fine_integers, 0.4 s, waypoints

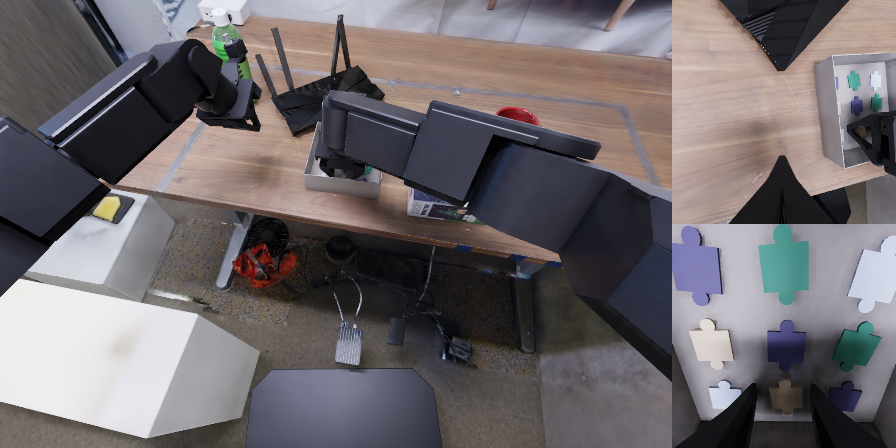R 628 6 14, 1 0 -100, -16 -99 -1, 41. L 667 174 117, 30 -34 -89, -29 -92 26, 0. Base. Camera 219 24 516, 50 0 -87, -1 -100 0
62780,597,1436,-31252,2559,-191,4081,66724,17371,11750,27629,-3429,4990,0,0,0,0

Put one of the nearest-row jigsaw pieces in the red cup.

62704,335,1275,-31305,2561,-124,1814,66733,17379,11745,27637,-3436,4999,0,0,0,-3
